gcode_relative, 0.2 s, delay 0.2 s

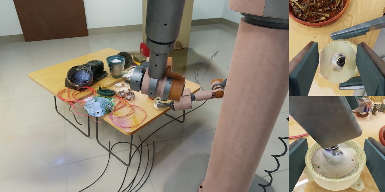R 419 -46 29, 78 56 -27, 58 -81 0, 52. L 429 -40 64, 22 -49 -84, -91 -41 0, 36. Camera -161 687 653, 58 -62 -53, -73 -69 0

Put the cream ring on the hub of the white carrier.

T1 G91 G1 X0.0 Y0.0 Z0.0 A0.0 B0.0 C0.0 S46.9
T2 G91 G1 X-0.8 Y-0.3 Z-3.6 A0.0 B-0.1 C0.0 S32.8
